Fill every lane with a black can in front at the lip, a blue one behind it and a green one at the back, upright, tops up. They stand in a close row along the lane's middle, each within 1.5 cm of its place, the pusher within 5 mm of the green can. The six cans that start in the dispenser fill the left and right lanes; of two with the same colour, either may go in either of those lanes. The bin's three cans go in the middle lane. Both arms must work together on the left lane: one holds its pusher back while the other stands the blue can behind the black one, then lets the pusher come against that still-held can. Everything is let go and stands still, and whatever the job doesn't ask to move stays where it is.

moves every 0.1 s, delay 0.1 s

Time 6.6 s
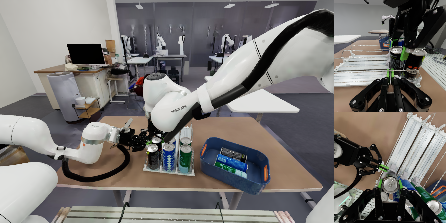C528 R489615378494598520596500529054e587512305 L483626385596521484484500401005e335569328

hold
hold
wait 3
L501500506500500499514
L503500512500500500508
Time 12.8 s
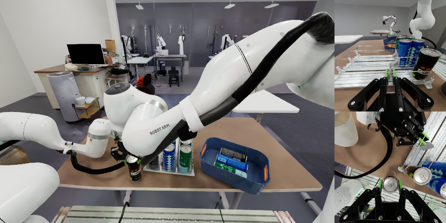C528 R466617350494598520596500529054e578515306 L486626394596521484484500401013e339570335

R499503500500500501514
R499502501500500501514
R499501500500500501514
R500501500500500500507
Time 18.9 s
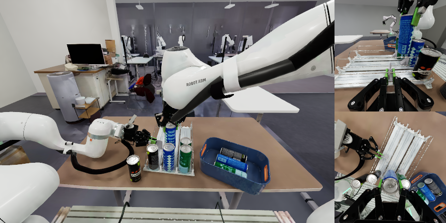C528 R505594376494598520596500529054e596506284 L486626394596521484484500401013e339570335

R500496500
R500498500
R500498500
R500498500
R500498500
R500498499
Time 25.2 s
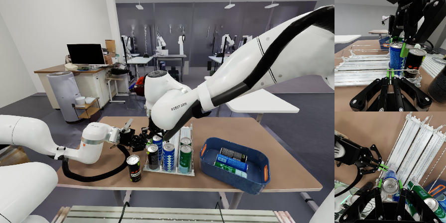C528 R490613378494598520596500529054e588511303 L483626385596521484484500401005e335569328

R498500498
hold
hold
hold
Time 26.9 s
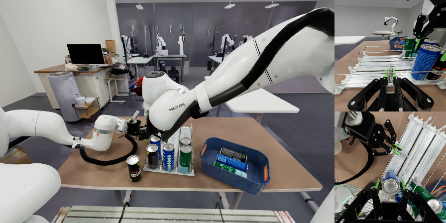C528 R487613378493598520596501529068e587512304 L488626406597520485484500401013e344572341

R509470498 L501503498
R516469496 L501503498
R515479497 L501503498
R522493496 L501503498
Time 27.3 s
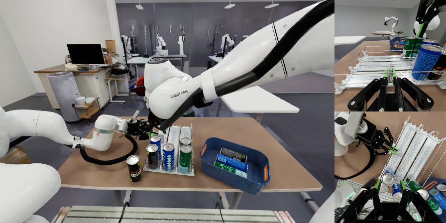C528 R491601378493598520596501529067e590509297 L488626407597520485484500401013e344572341

R530502496 L501502499
R537500496
R535497493
R534499493
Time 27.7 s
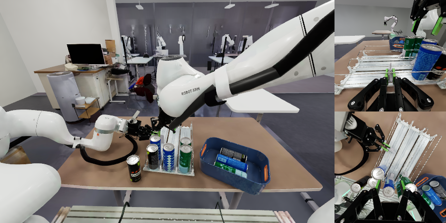C528 R501600377494598520596500529067e594507289 L488626407597520484484500401013e344572341

R532500496
R520500497
R515500497
R515501497
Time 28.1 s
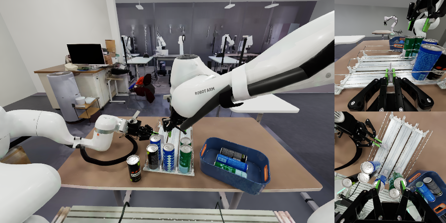C528 R513600374494598520596500529067e599506278 L488626407597521484484500401013e344572342

R518500498
R514499497
R510500497
R507501498
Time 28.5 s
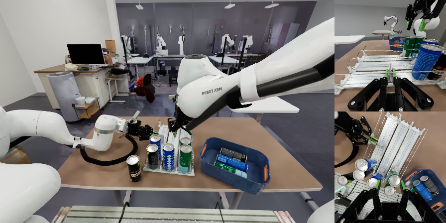C528 R519599373493598520596500529067e601506275 L488626407597521484484500401013e344572342

R507500499
R507500499
R508500498
R508500497
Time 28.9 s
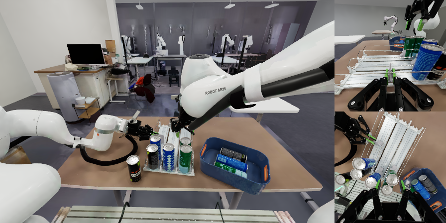C528 R522599373493598520596500529067e602506273 L488626407597521484484500401013e344572342

R505500498
R503500499
hold
hold
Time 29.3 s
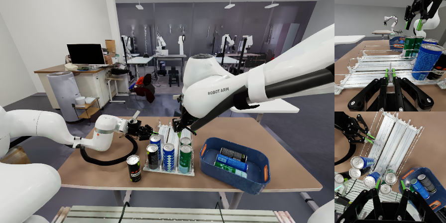C528 R524599373493598520596500529067e602506271 L488626407597521484484500401013e344572342

hold
R500510500
R499519500
R498529501
R499532502
R500524502
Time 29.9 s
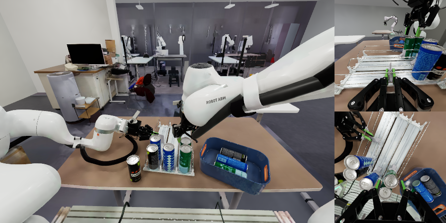C528 R524606372493598520596501529067e602506273 L488626407597521484484500401013e344572342

R500516502
R500506501501501499460
R500502501500501499460
R499500501500500500460
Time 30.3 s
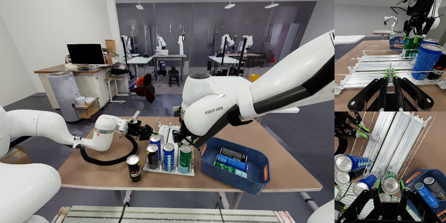C528 R524613373494598520596500529059e600506276 L488626407597521484484500401013e344572342

R499500501500500500460
R499500501500500500460
R499500501500500500460
R500492501
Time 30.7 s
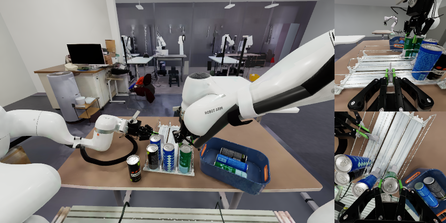C528 R524613373494598520596500529054e600506276 L488626407597521484484500401013e344572342

R500483502
R500468502
R501459502
R501460501
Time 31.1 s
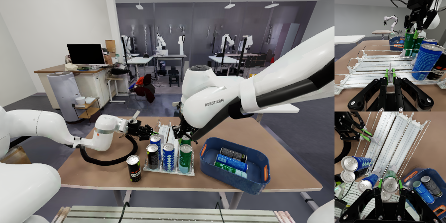C528 R523605373494598520596500529054e601506274 L488626407597521484484500401013e344572342

R501466501
R501477500
R502483499
R502493498
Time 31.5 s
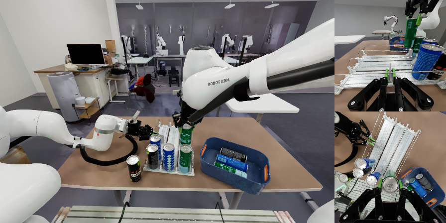C528 R523594374494598520596500529054e603506271 L488626407597521484484500401013e344572342

R501497499
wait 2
R500498499
R500498499
hold
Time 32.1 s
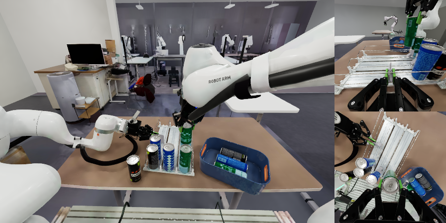C528 R524592374494598520596500529054e603506270 L488626407597521484484500401013e344572342

hold
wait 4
R492499508
R484499516
R475499525
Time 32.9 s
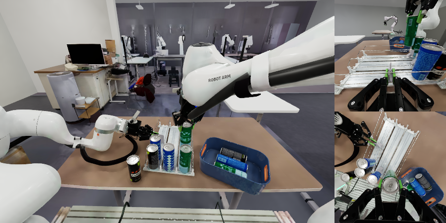C528 R523591374494598520596500529054e603506271 L488626407597521484484500401013e344572342

R473500528
R477498523
R476498518
R472499516
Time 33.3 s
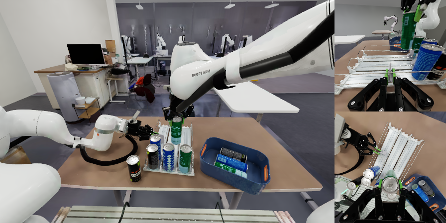C528 R512591385493598520596501529054e597507286 L488626407597521484484500401013e344572342

R472499516
R471500514
R469499512
R469500508
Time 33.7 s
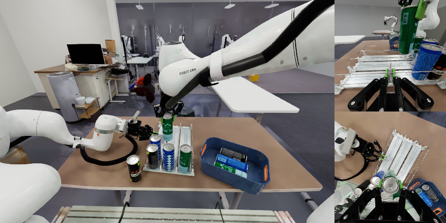C528 R500591390493598520596501529054e592509297 L488626407597521484484500401013e344572342

R475511508
R478520508
R484530504
R493533502
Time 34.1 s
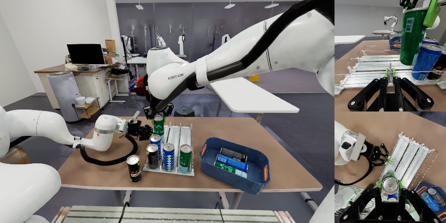C528 R490596392494598519596500529054e587512306 L488626407597521484484500401013e344572342

R501524501
R499519498
R498517497
R498517497
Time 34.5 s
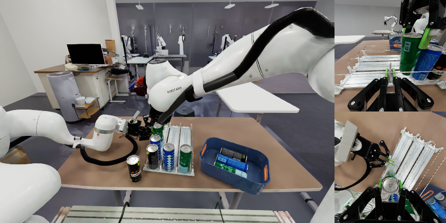C528 R490606392494598519596500529054e586514309 L488626407597521484484500401013e344572342

R498513499 L498500495
R498509499 L496500490
R498509498 L495500488
R498508498 L496500492
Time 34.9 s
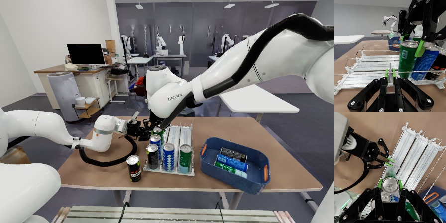C528 R490611391494598520596500529054e585514310 L488626404596521484483500401013e343572341

R498505499500500500514 L497500494
R499502500500500500514 L498500494
R499502500500500501514 L497500493
R499502500500500500507 L497500493
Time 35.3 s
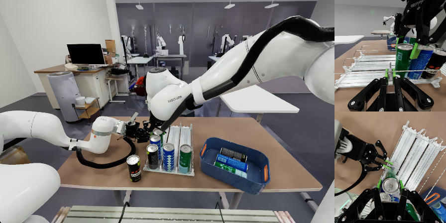C528 R489612391494598520596500529064e585514310 L487626401596521484483500401013e342572338

R499502500 L498500496
hold
hold
hold
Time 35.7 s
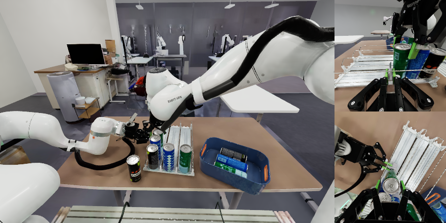C528 R489613391494598520596500529067e585514310 L486626400597521484483500401013e341571337

hold
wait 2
R500489499 L495500500
R500477499 L490500499
R503468496499505501500 L482499501
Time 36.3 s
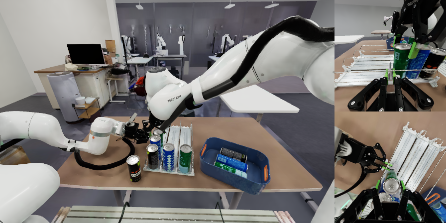C528 R489610391494598520596500529067e585514310 L485626400597521484484500401013e340571337

R505468492498510501500 L477499502
R506483490498515501500 L483489507500501500513
R505495489497518502500 L492481513500501500513
R505502489497518502500 L502473517500501501511
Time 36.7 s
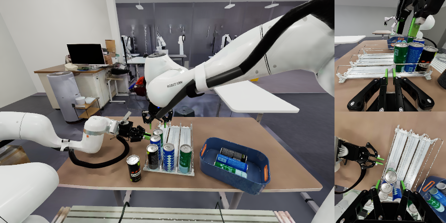C528 R490600388496598519599502511067e587512305 L477623403597520485485500401019e338569332

R507500490497517502500 L506473517
R507497488498517502500 L515483515499501499500
R506498488498518502500 L522495515499501497500
R506499488497518502500 L523504511499501497500
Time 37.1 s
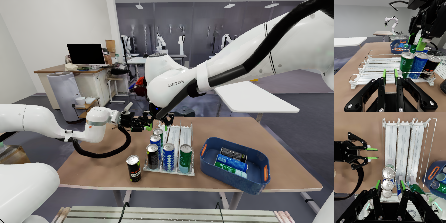C528 R492600384497599516599506484067e588511303 L481614410597521485485500401026e341566336

R506500489497518502500 L518504509499500497500
R507499489497518502500 L506502503
R507499488497517501500
R506499488497517502500 L499501498
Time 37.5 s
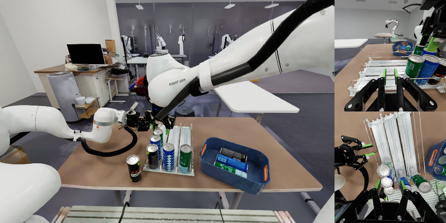C528 R494600380498599513590507457067e589510300 L487615414597518485485500401026e345570341

R506499489498518502500 L500500497
R507499488498518502500 L500500497
R506499488497518502500
R506499489497518502500
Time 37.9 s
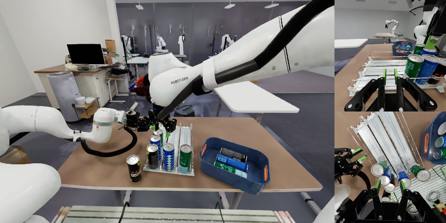C528 R496600376499599510577507437067e590509298 L487615413597517485485500401026e345570341

R506499490497517502500
R506499488498517502500
R507499488497518502500
R507499488497518502500
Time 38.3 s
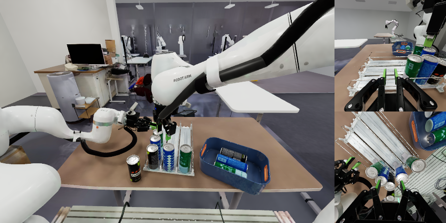C528 R498599371498600506554506416067e592508294 L487615413597517485485500401026e344570341

R506499489497518502500
R506499489498518502500
R506499489498517502500
R504500493499509502500
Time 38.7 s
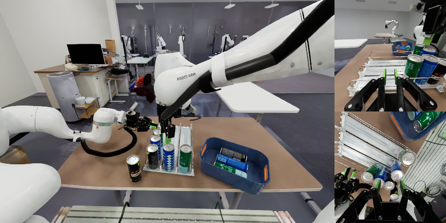C528 R500599367497600503532504405067e594507291 L487615413597517485484500401026e344570341

R504500495499508501500
R504500494498511501500
R504499492498511502500
R504499492498511502500
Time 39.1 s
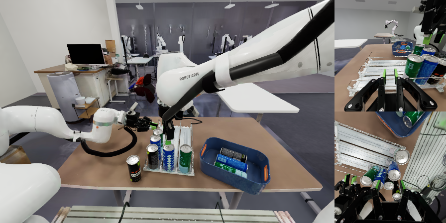C528 R501599364495600501514502401067e595507288 L487615413597517485484500401026e344570341

R505500493499511502500
R503500496499508501500
R503500497500505501500
R501500498
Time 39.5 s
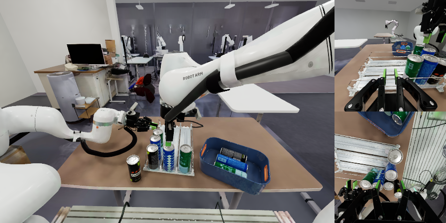C528 R503599362494600501500501400067e596507285 L487615413597517485484500401026e344570341

R501500498
hold
hold
hold
hold
